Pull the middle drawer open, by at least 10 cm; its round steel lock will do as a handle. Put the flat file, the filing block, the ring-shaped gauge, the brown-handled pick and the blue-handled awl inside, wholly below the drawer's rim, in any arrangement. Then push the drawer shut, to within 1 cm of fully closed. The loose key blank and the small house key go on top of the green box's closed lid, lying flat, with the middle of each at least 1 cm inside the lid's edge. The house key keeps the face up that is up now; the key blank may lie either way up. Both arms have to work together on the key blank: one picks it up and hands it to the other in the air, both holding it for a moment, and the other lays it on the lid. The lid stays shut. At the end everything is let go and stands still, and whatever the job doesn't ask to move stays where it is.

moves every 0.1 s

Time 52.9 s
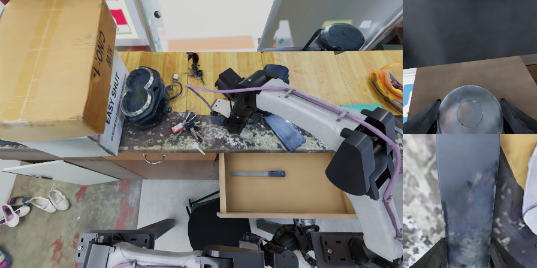C567 R527651320495600502551501586034 L595676236590513542486599500049

R503433510510496505490 L501499497
R516441506514492505490 L501499496
R529445501517489506490 L501499496
R546456491517486503490 L501499496
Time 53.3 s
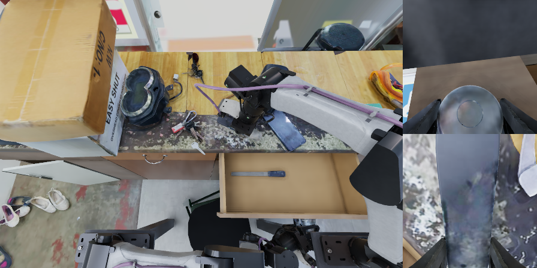C567 R535645315495600503547500588034 L595676236590513542486599500049

R552465491519483503490 L501499497
R559474489520481502490 L501499496
R564478486520479501490 L501499496
R567477485521477501490 L501499496
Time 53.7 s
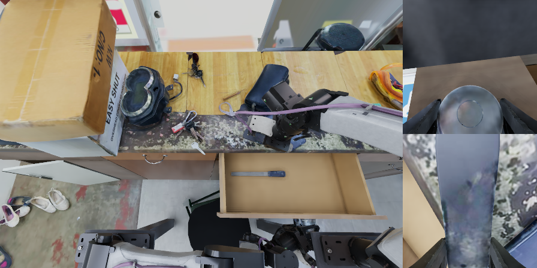C567 R556645304496600506535495594034 L595676236590513542485599500049

R568476485521476501490 L501499497
R568477483521474501490 L501499497
R568479481521473500490 L501499497
R566482481520472499490 L501499496
